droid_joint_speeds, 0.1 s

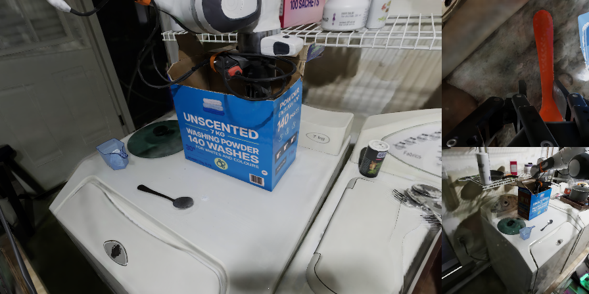R joints -5 29 -17 -87 4 115 15, 649 -233 136, -4 -6 -100, 58 81 -7, 30. Camera 194 -504 439, 61 55 -57, 63 -78 -9

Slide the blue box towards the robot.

[0.01, -0.15, -0.03, 0.20, -0.04, -0.34, 0.01, 0.64]
